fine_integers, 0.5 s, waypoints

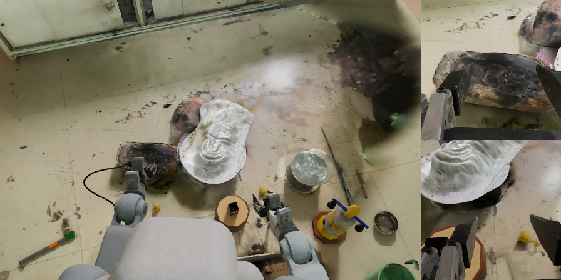R 406 -226 220, 75 27 -60, 33 -94 -1, 58. L 525 235 224, 83 6 -55, 8 -100 2, 65. Camera -7 -37 1476, 45 1 -89, 5 -100 2
40641,-22607,21989,-26416,-4509,-13148,5752,52548,23505,22417,-27403,-1256,-14803,6523

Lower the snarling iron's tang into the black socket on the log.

33003,-30721,14315,-25012,-10784,-9489,5550,44325,31222,16222,-23684,-8782,-12636,6395
